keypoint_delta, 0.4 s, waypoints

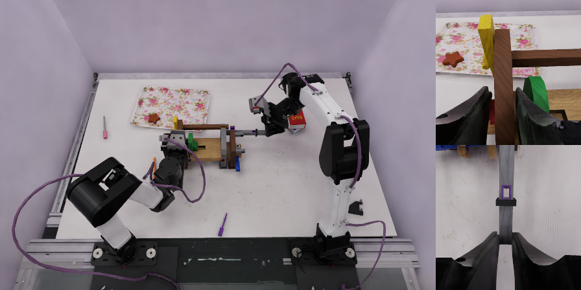R 178 843 582, -58 81 -3, -2 2 100, 13. L -125 827 539, 2 -1 100, 100 0 -2, 29. Camera 952, 0 85 53, 100 0 0

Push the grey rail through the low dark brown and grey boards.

R500500500500500513500500488 L500499499502499500493499500
